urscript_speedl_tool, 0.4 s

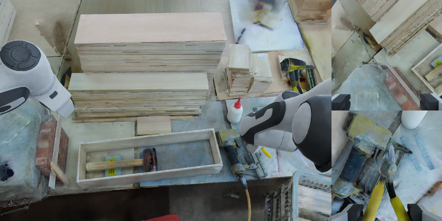R 378 913 458, -1 100 0, 78 1 63, 49. L -360 630 466, -26 91 32, 76 40 -52, 77. Camera 1059, 0 84 55, 100 0 0

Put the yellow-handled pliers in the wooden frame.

speedl(in_tool([0.084, -0.113, 0.001, 0.00, -0.02, 0.07]), a=5) # right
rq_move(235) # right
speedl(in_tool([0.000, 0.000, 0.000, 0.00, 0.00, 0.00]), a=5) # left
rq_move(2) # left
